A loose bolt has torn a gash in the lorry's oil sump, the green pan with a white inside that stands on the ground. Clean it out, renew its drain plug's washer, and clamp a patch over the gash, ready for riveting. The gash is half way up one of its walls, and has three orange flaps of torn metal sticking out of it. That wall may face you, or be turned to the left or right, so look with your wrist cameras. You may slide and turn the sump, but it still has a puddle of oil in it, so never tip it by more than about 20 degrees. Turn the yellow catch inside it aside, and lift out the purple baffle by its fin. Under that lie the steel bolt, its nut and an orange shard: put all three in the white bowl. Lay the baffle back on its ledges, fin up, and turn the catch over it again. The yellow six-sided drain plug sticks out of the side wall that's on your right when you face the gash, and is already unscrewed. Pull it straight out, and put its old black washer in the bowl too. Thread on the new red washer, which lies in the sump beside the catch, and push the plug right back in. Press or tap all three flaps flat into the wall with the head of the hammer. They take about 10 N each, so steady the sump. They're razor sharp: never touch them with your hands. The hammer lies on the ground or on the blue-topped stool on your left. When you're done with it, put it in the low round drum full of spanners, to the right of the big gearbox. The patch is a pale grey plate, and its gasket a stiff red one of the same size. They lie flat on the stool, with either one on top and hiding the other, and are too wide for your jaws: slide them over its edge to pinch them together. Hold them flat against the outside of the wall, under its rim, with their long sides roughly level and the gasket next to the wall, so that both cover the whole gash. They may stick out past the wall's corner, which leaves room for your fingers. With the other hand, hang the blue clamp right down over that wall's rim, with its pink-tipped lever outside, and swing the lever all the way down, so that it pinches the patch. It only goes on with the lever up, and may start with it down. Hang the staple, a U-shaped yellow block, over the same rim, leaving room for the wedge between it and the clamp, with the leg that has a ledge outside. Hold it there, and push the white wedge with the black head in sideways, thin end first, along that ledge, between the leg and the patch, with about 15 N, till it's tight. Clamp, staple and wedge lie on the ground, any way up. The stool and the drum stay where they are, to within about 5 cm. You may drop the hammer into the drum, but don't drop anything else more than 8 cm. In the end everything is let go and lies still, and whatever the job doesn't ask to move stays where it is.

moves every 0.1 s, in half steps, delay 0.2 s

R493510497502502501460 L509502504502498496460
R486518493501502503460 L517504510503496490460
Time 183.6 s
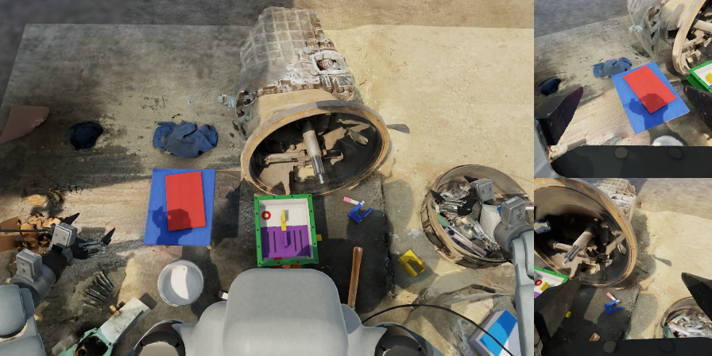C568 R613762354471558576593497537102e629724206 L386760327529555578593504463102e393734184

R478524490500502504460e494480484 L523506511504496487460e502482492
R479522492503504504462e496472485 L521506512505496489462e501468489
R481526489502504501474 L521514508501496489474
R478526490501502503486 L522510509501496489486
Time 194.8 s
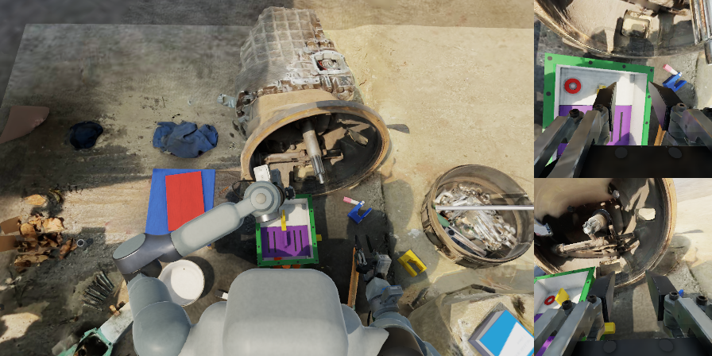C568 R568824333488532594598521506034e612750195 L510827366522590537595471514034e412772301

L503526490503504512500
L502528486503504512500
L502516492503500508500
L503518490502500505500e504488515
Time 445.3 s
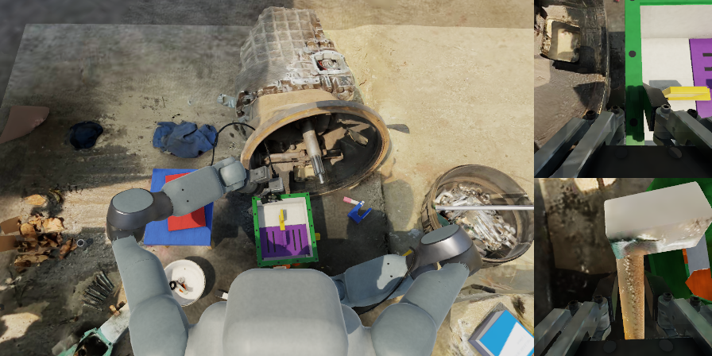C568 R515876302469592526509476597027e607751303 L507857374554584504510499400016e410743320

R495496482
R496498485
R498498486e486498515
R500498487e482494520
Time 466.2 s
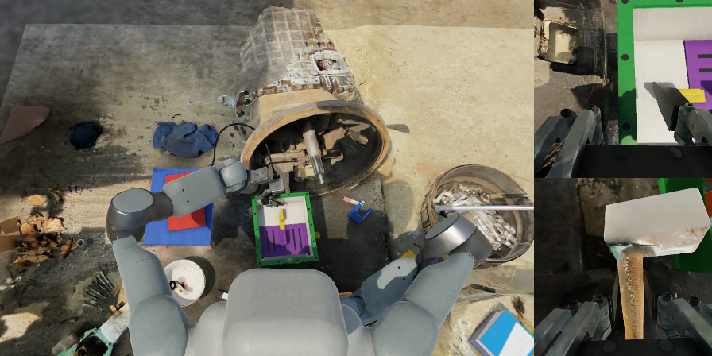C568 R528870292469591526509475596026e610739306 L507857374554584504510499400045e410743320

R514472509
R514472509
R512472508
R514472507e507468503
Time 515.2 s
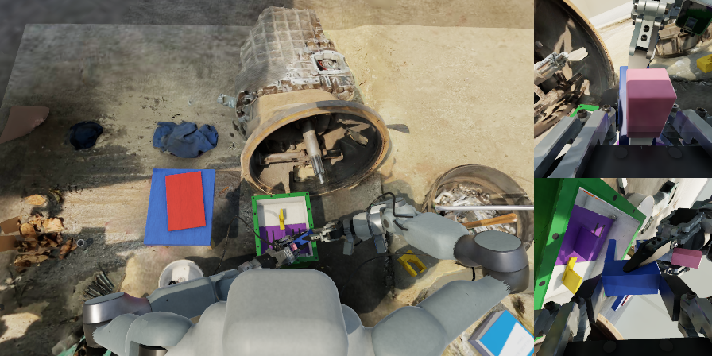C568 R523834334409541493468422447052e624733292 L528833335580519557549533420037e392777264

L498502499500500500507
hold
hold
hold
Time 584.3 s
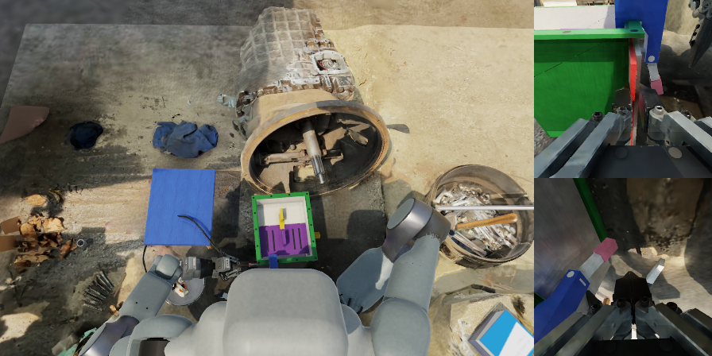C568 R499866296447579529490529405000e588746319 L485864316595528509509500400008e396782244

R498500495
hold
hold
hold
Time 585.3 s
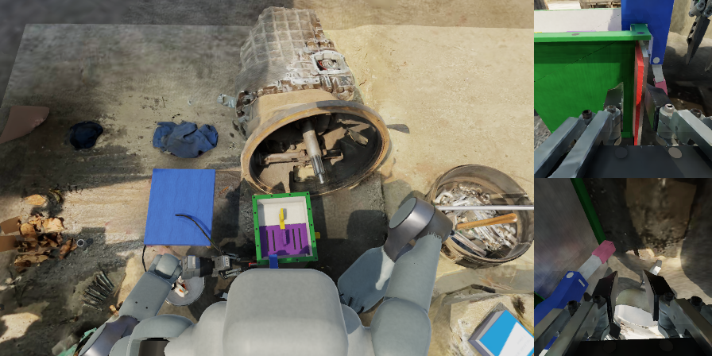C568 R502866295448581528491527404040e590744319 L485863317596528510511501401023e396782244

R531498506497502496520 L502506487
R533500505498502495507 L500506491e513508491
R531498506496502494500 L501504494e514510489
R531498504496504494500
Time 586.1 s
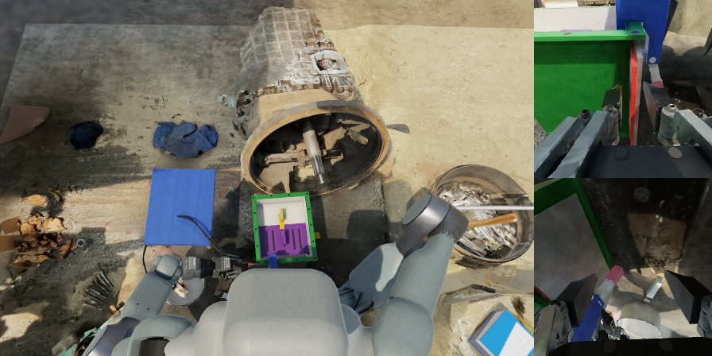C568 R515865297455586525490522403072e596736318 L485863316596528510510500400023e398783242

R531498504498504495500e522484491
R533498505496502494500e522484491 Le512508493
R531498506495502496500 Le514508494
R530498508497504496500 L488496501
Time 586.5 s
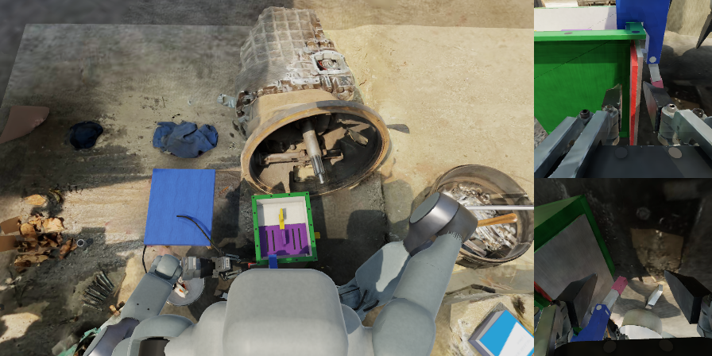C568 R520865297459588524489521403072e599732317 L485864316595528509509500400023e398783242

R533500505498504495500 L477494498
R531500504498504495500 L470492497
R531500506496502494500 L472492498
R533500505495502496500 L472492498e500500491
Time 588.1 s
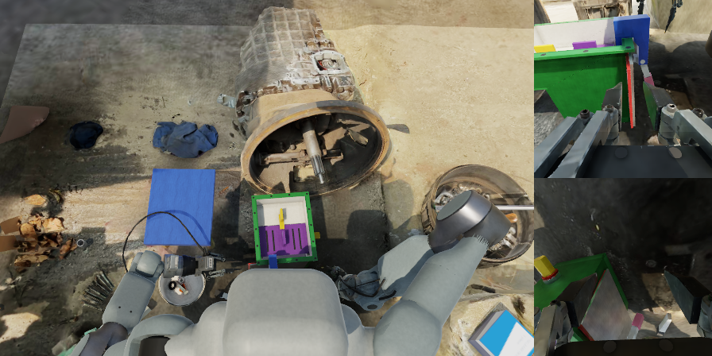C568 R543865301472594518482513402072e609719313 L472853315595531507505507400023e390776238

R533502514498506495500 L500476500507504503500
R534504512497506496500 L503476499507506503500
R536504513497506496500 L503476499506506505500e501498489
R535504515498506495500 L502476501508506506500e500498487
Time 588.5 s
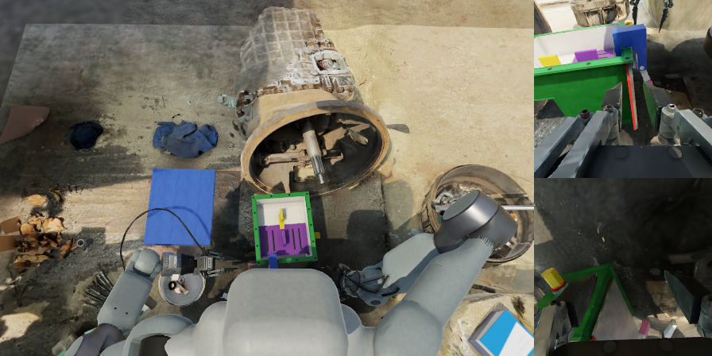C568 R549865303475595516480511403072e611716312 L472849314594533505501511401023e388774236

R532504516498506495500 L504474502509504504500
R533504514497506496500 L502476501507504503500
R533504514497506496500 L500476500507506503500
R532504516497508496500 L502478501507506503500
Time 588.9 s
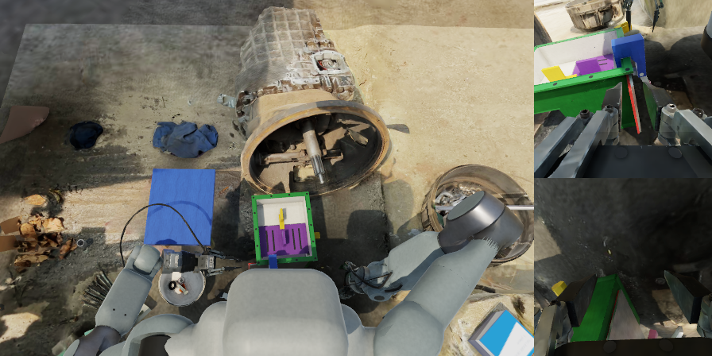C568 R554865305478596515477510403072e612714311 L473844314593536504498516401023e387772235

R530506517497508496500 L502478501508506506500
R532506516497506496500 L502478501508504506500
R532506516497506496500 L502474501509504504500
R533506518497508496500e513496486 L501476498507506503500
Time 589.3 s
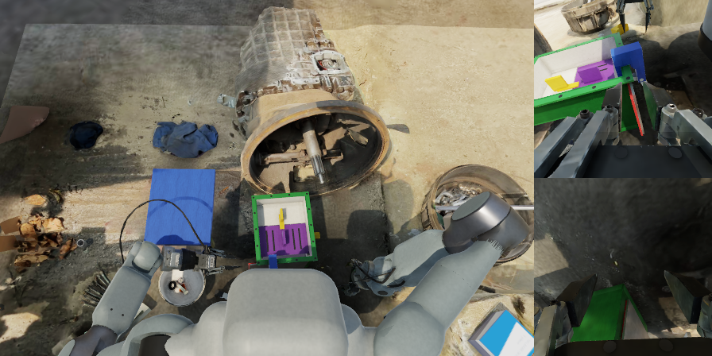C568 R560866307480597513473507404072e614712309 L474840314592539502494521402023e385770234

R533504518499508497500e513496486 L502476501506506505500e502500492
R533504520500508496500 L501478503508506506500e503500490
R530506517497506496500 L503476504509504504500
R530504517497506496500 L500478500507504503500
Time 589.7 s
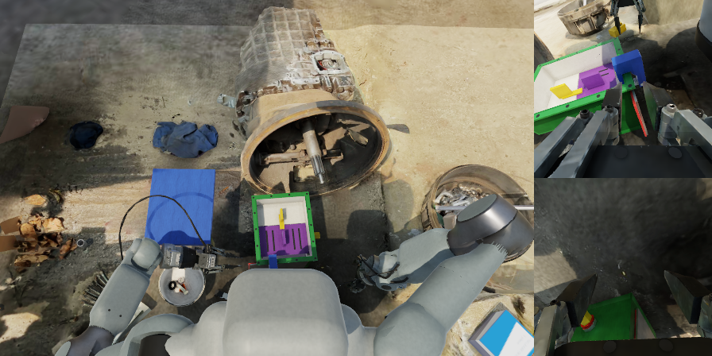C568 R566867310483598511468506405072e616711308 L475835314591542501489526404023e383768233

R533502520500508496500 L500476500507504503500
R532502517500506496500 L499476502508506506500
R532502517497506496500 L501476503508506506500
R533500518497506496500 L501476503508504506500
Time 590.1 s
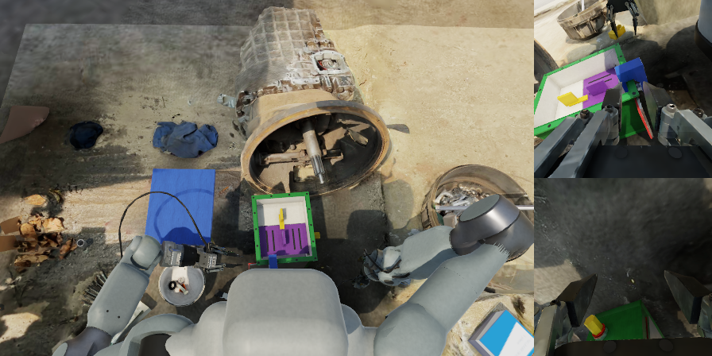C568 R570868312485598511465505407072e616710307 L475831314590544500485529406023e382767233

R534500521500506496500 L501476503508504506500
R533502518498506495500 L500478500509506504500
R532502516497506496500 L499478502509506504500
R530496521e511494487 L499480502506504505500
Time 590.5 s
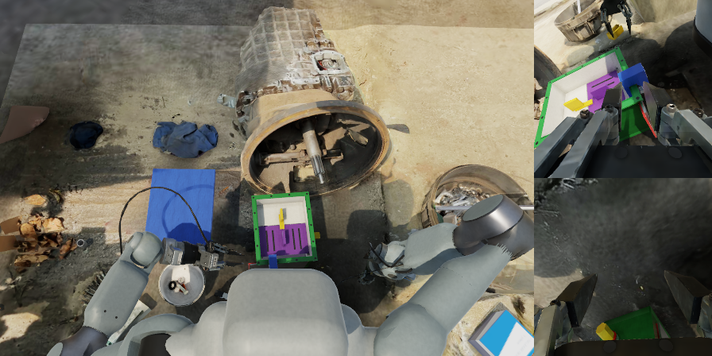C568 R576868315488599509461504408072e617708306 L476826314589546499481534408023e380765233

R530492521500504496500 L501478503506504505500
R529490523500504496500 L503478504508506506500
R525490523501504498500 L502478505508506506500
R529492523502504496500 L501476507509506504500
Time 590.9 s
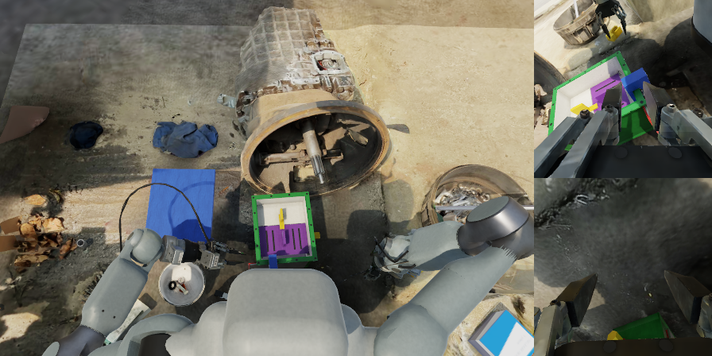C568 R581866319490599508459503409072e618706305 L477821314587549498476538410023e379763234

R528492520 L501478507509506504500
R528490520500502496500 L501478507508506506500
R529490518 L501478507508504506500
R530492517499504497500 L505478509511504505500
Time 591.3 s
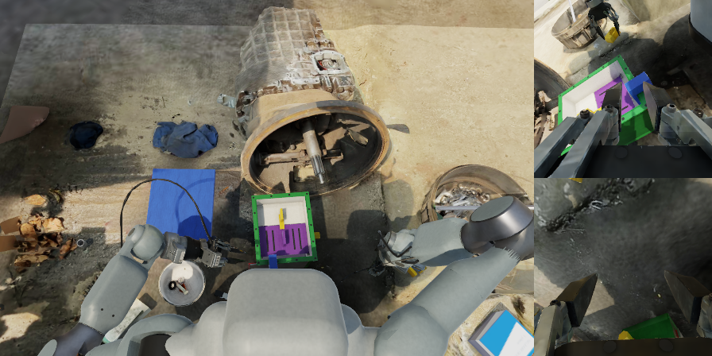C568 R585865322492599508458504409072e618704304 L478817314586551497472540413023e378762235

R533494514499506497500 L508480511509506504500
R533494514500506496500 L509478513508506506500
R534492512500506496500 L508478515508506506500
R532492511499506497500 L509478513509506504500
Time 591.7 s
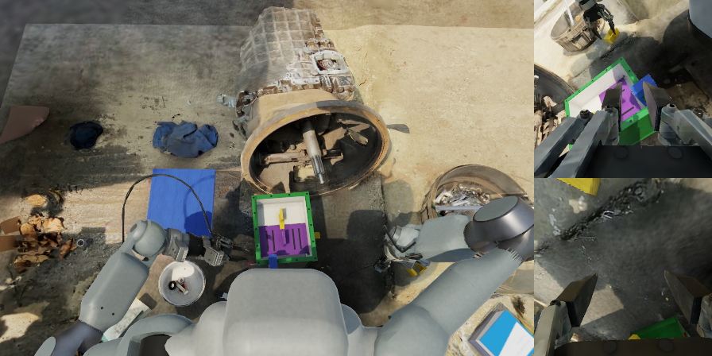C568 R591863324495600507455504411072e619702303 L480813316584554496467544417023e377762238

R534492512499506497500 L509480513509506504500
R534492512502506496500 L510480511508506506500
R528494511 L508484511507504503500e495494520
R528502502499506497500 L511490514505504503500e497498525
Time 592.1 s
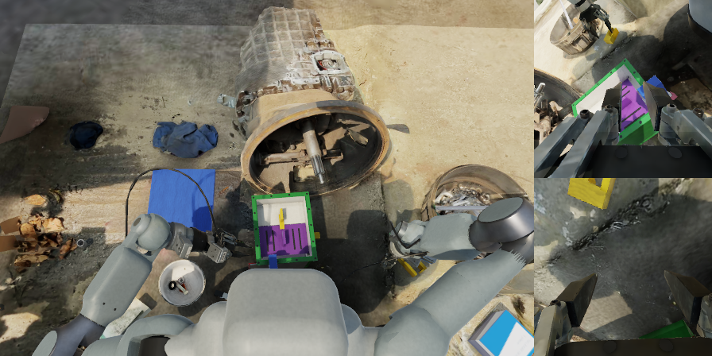C568 R596862326496600507453504412072e620701301 L483809318582557496463548420023e377763242

R531506500498508499500 L514496518505506504500
R537508498498510499500 L517494524505506503500
R535510497499512497500 L517494524505504503500
R532510498499510497500 L515496525505504504500e506508534
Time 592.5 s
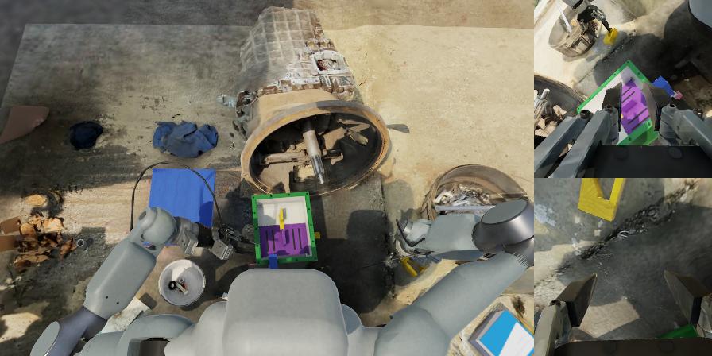C568 R601862326497600506449504414072e621701300 L486808320581558494459549423023e378763247

R533508496498510499500 L517494524505504503500e504504538
R534508499498510499500 L515496525505504503500
R534508499499510497500 L516496523504504502500
R530510497498510499500 L516500523
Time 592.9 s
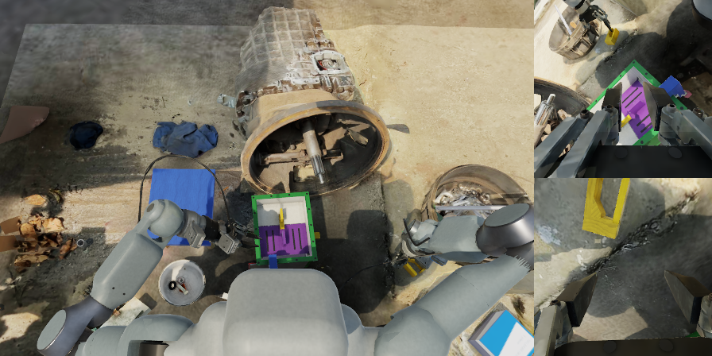C568 R606864325498600505443503418072e622702299 L490807323580559493456550426023e379766254

R530512492498510499500 L515506525501502503500e508504535
R531512495498510499500e511514486 L517510526e506500538
R529512494498510499500e511514486 L516508527
R532512498498512499500 L517508524500502500500
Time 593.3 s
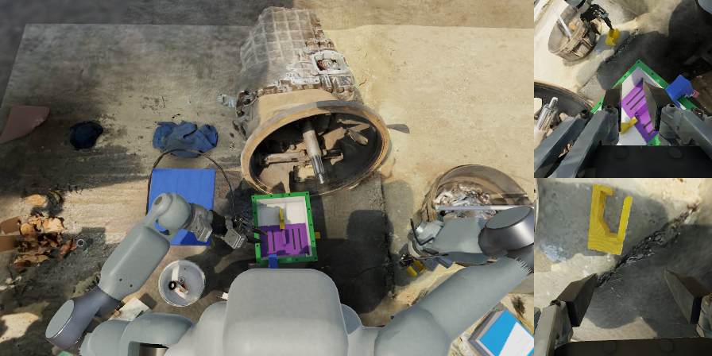C568 R612866323499600503437501422072e624704297 L494808328580560491454550427023e383768260

R531512495498512499500 L517508524
R533512496499510497500 L516508527502502501500e511504532
R527510495498508499500 L514506522e505496531
R525510494500510500500 L512508521500502500500
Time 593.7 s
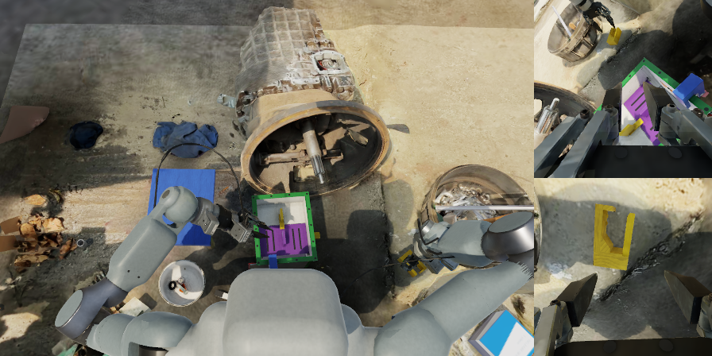C568 R617869322500600501432501427072e625706296 L498810331580560490453550427023e385770265

R529512496500510500500 L514510522
R530514492498510499500 L517510526
R530512497498510499500 L517510526500502500500
R529512494498510499500 L517510524e512500535
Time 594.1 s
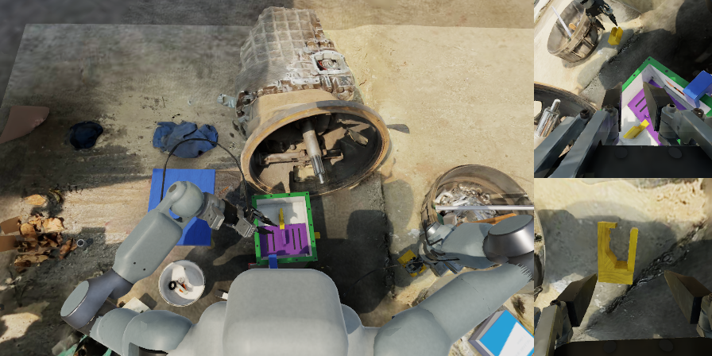C568 R621871320500600499427499431072e626708295 L501812335580559489453550427023e387770271

R531514495499512497500 L515510525499502502500e510496534
R529514494498512499500 L513510524
R528510493500508500500 L516508523
R521504499 L515510520498502499500
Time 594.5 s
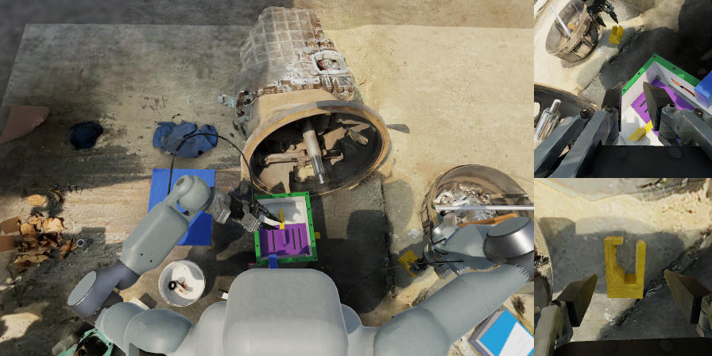C568 R626874318500600497422498437072e626711294 L505814338580559487451549428023e390771276

R508502502 L516510523e515500529
R503500504 L517510526e514496531
L517510526
R503500504 L519508525500502500500
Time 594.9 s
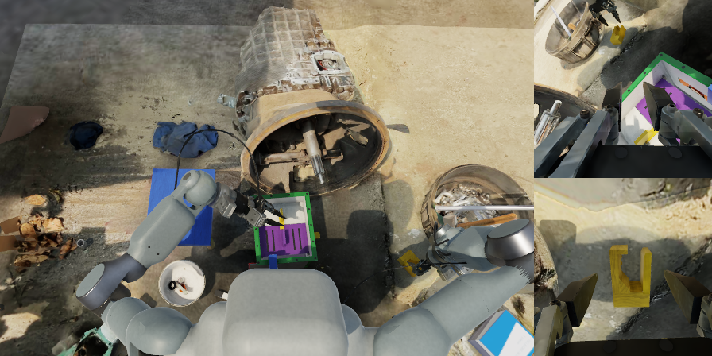C568 R628874318500600498422499438072e626712294 L508817342580559485451548428023e394772281

L519508525
L516510523498502499500
L513508519e514496527
L512508521e510492525
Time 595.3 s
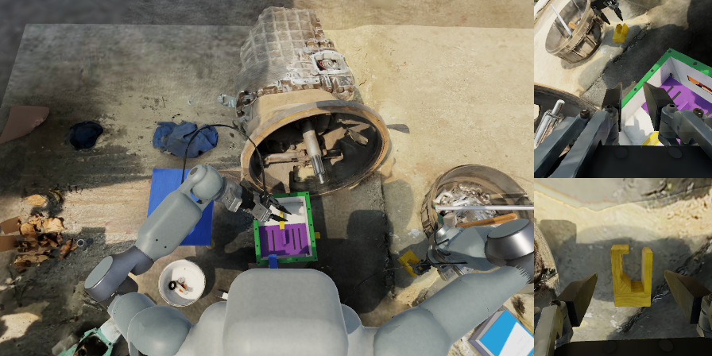C568 R628874318500600498421499438072e626712294 L512819346580558483450548428023e398773286

L511506519
L512506517500502500500
L512504517
L510504516
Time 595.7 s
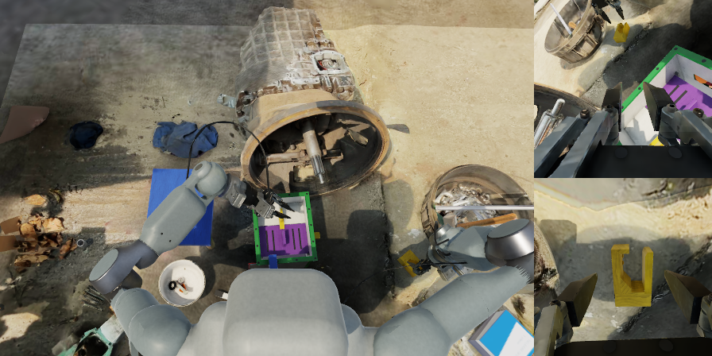C568 R629874318500600498421499438072e626712294 L515820348580557482450548428023e400772289

L509504513
L507502512500502500500e508492520
L507502512e507490519
L505502513
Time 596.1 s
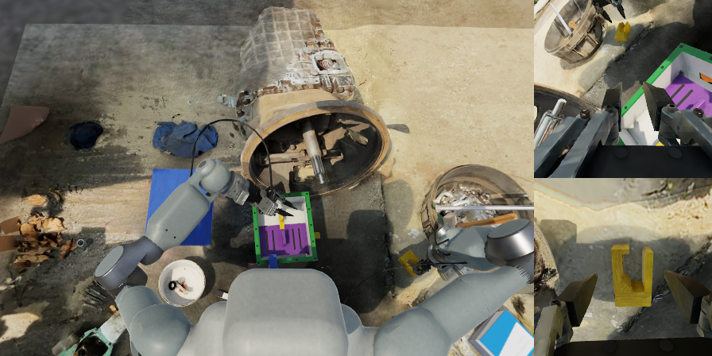C568 R629874318500600498421499438072e626712294 L517822351580557481449548428023e403772292

L508502511
L509500509
L508500511
L506500512500502500500
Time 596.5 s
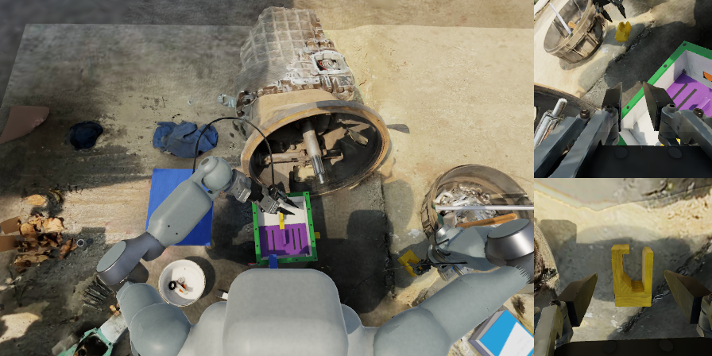C568 R629874318500600498421499438072e626712294 L518823352580557481449547428023e404772294

L508500511
L508500511
L506502510e505492513
L506502510e504492515
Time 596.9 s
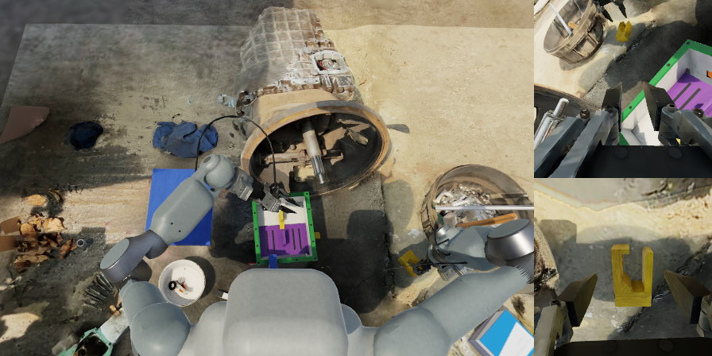C568 R629874318500600498421499438072e626712294 L519823353580557480449547428023e405771296

L504502511
L503498508
L504496506
L503496504
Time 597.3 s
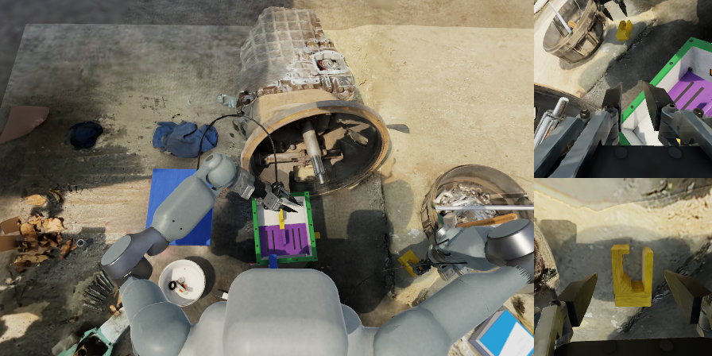C568 R629874318500600498421499438072e626712294 L520824354580557480449547428023e406771297

L503496504
L503496504
L503496504
L501496503
hold
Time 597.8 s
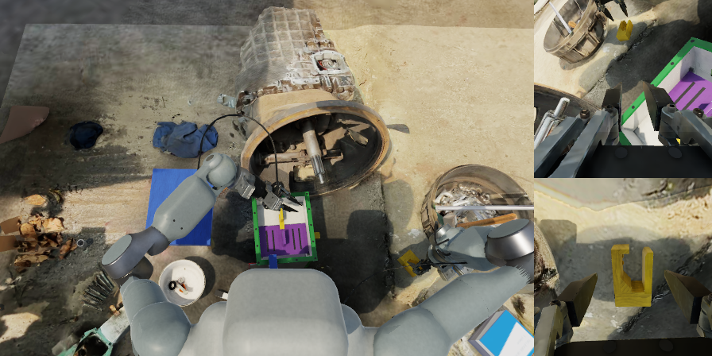C568 R629874318500600498421499438072e626712294 L520824354580557480449547428023e406771297

hold
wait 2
R499520497
R499536497500502500500
R500538496
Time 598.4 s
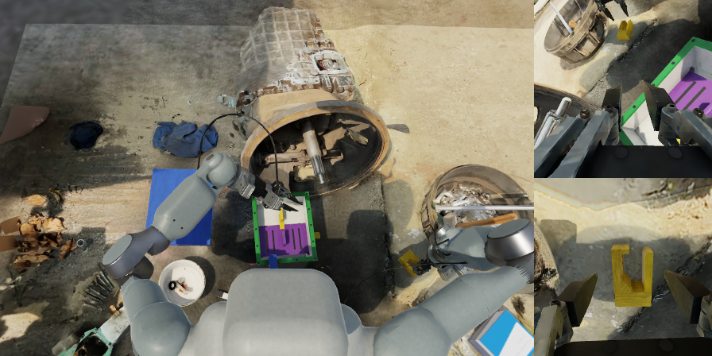C568 R628877318499600498421499439072e626714295 L520823355580557481449547429023e406771297

R503522499
R503516499
R502518501
R500520500
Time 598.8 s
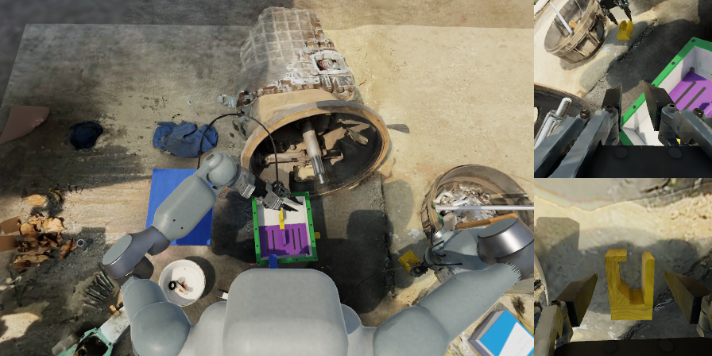C568 R628881317500600498421499439072e624718297 L520823355580557481449547429023e406771297

R501516498
R501514498
R500514500
R499516502501502498500
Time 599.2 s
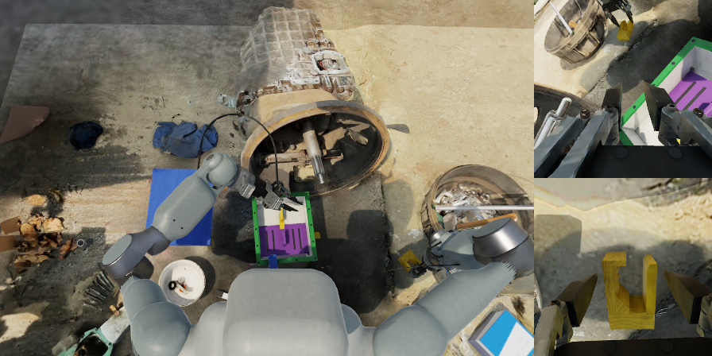C568 R628885317500600498421499439072e623721298 L520823355580557481449547429023e406771297

R502512501
R501504498
hold
hold
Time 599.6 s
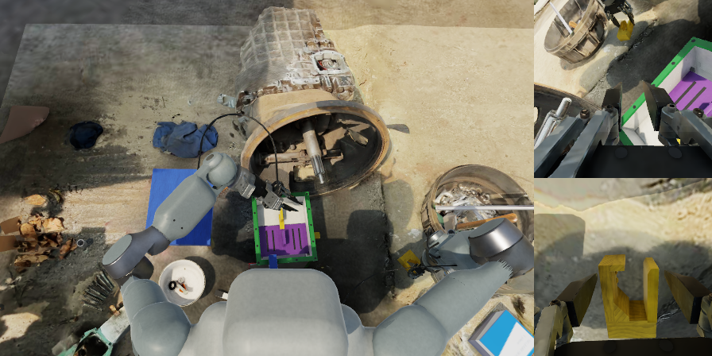C568 R628887317500600498420499440072e622723298 L520823355580557481449547429023e406771297

hold
R499500502500500500460 L510508498498500499540
R500500500500500500460 L520514496498500499540
R500500500500500500460 L523520493500500500536
R500500500500500500460 L514518494500500500518
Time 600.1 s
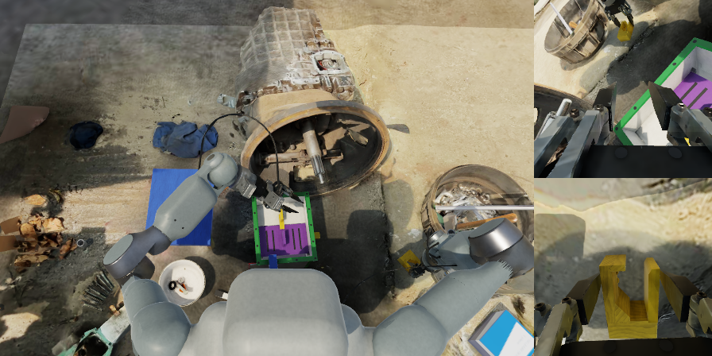C568 R628887317500600498420499440052e622723298 L522824355580557480449547428053e407771298

R500500500500500500460 L506510496497500501508
R500500500500500500460 L500504500
hold
hold
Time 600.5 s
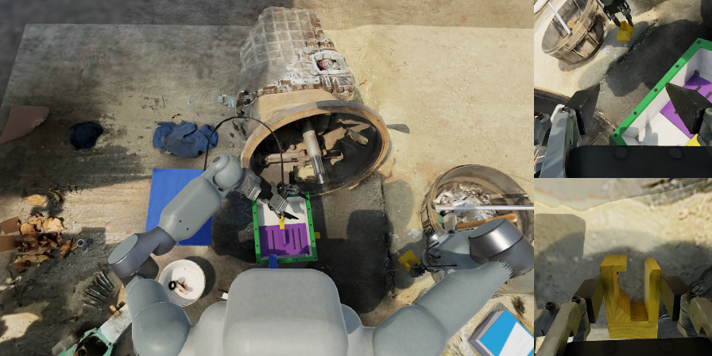C568 R628887317500600498420499440052e623722298 L524826354580557480448547428071e409772298

R499488502
R497476501
R497470501500498500490
R496472498
R496472500
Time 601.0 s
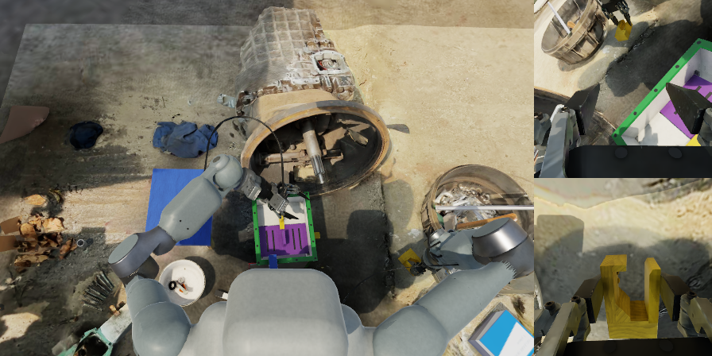C568 R628882318500600499421500439052e624719297 L524826354580557480448547428071e409772298

R496472498
R498470499501498498490
R498476499
R488482506503498499490
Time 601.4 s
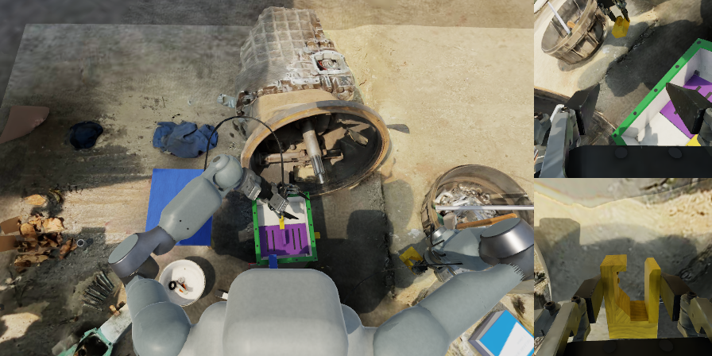C568 R628877318501600499421501438052e625714295 L524826354580557480448547428071e409772298

R484484510504494497490
R481484513504492497490
R481484513505494498490
R480484515505494498490e506490492
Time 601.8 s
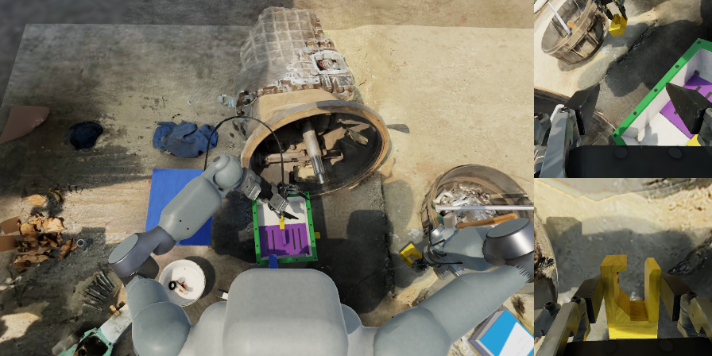C568 R625873321503600503424504435052e626711294 L524826354580557480448547428071e409772298

R479484512504494497490
R477484516506494496490
R483488512505494498490
R480492508504496500490
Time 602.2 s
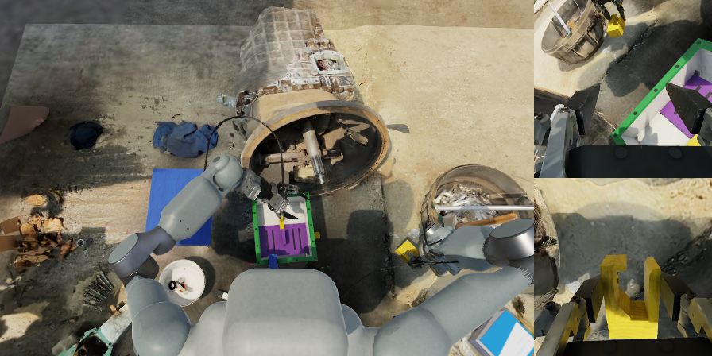C568 R621870324505600507427509432052e627709293 L524826354580557480448547428071e409772298

R480492510505500498490
R474490512507500499490
R472490513507498499490
R472490511508498497490
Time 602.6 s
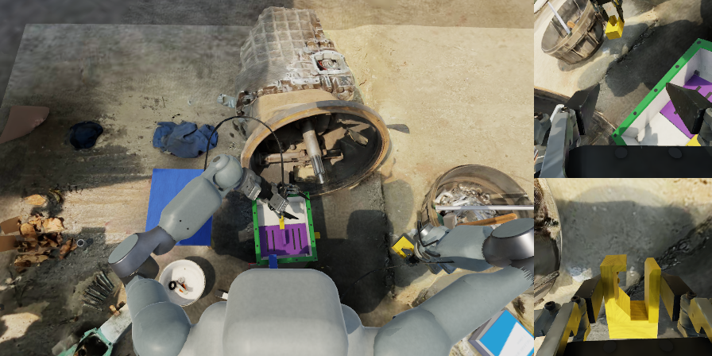C568 R618868327507599512428513432052e627708293 L524826354580557480448547428071e409772298

R472490513508498497490
R472490513507498499490
R477492511506500501490
R475492510507502499490
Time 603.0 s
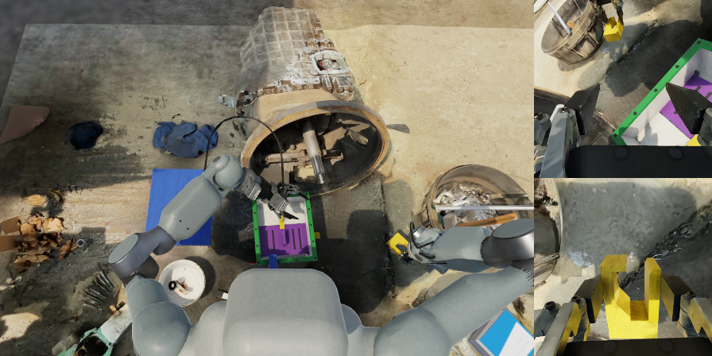C568 R614867329509598517429518432052e627707293 L524826354580557480448547428071e409772298

R472492511509502500490
R467492509509500500490
R472492508509502500490
R469494509506502501490
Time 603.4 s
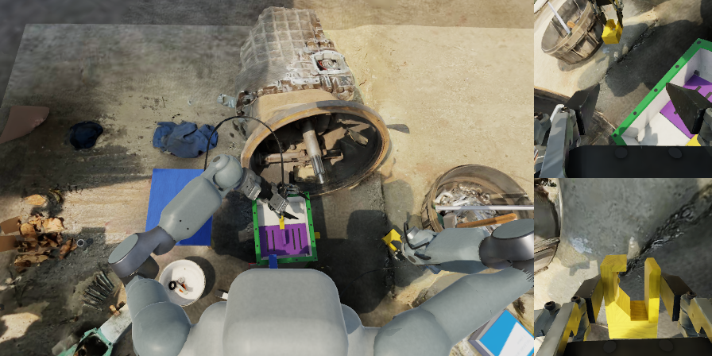C568 R609865332510597523428523434052e627708293 L524826354580557480448547428071e409772298

R471494510507502499490
R470492512509502500490e505512494
R470494508506502501490e506512492
R475494506507502499490
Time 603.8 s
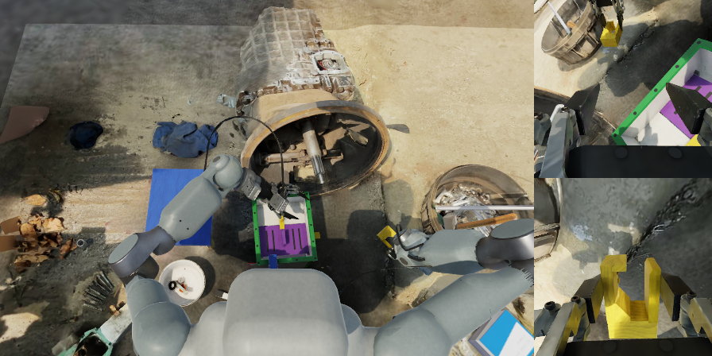C568 R604863335511595529427528437052e627709293 L524826354580557480448547428071e409772298

R472494508509502500490
R467494509509502500490
R469492509509502500490
R467492509508502502490
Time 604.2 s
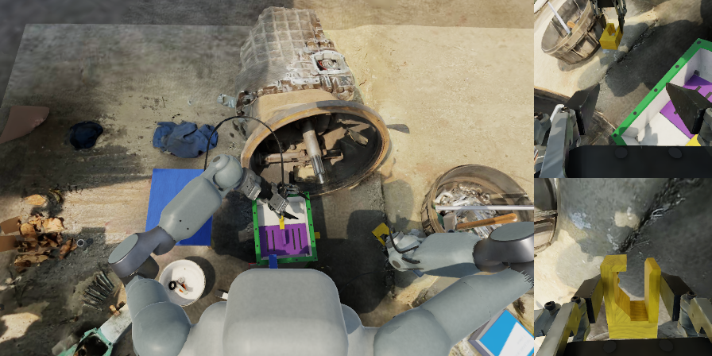C568 R599861338513593535426533441052e627712293 L524826354580557480448547428071e409772298

R469494509509504500490
R468494511509504500490
R472496507506500501490
R475494506506500501490
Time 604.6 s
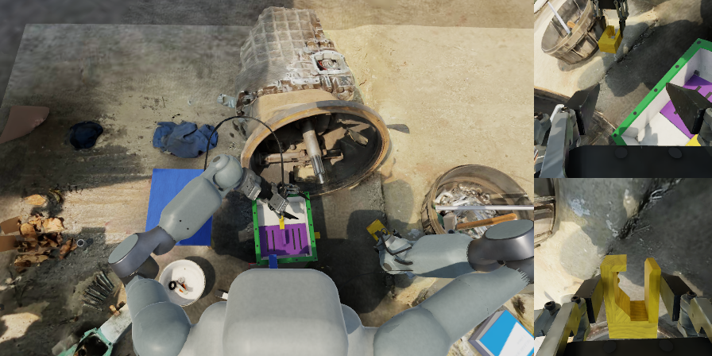C568 R593860340515590541425537445052e626714295 L524826354580557480448547428071e409772298

R472492507507502499490
R467492509506502501490
R465492508506500501490
R470492508507500499490
